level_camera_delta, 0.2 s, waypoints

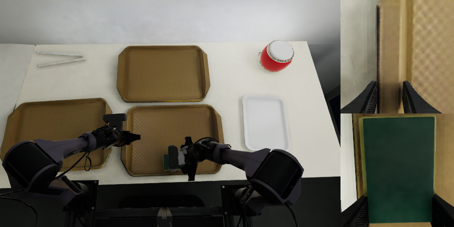R 76 900 142, -24 97 -1, -4 0 100, 56. L -171 904 239, 8 96 26, 99 -10 4, 27. Camera 942, 2 93 36, 100 -2 0

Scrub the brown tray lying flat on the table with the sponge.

R507501511500502500458 L500500500500500500473
